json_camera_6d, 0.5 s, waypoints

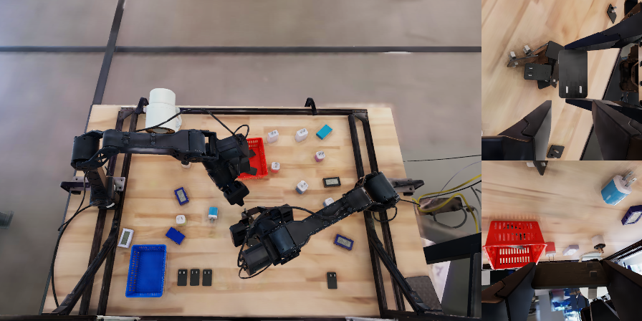R 33 156 909, -39 -32 87, -91 30 -30, 50. L -8 116 885, 45 75 49, 38 34 -86, 29. Camera 1041, 1 -41 -91
{"right": {"position": [0.033, 0.156, 0.909], "rotation": [0.165, 0.900, 0.403, -0.906, 0.300, -0.298], "gripper": 0.050}, "left": {"position": [-0.008, 0.116, 0.885], "rotation": [0.807, -0.575, 0.135, 0.384, 0.337, -0.860], "gripper": 0.029}}

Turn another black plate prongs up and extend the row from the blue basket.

{"right": {"position": [0.032, 0.156, 0.909], "rotation": [0.157, 0.903, 0.399, -0.908, 0.291, -0.301], "gripper": 0.043}, "left": {"position": [0.010, 0.147, 0.899], "rotation": [0.789, -0.599, 0.135, 0.388, 0.315, -0.866], "gripper": 0.030}}
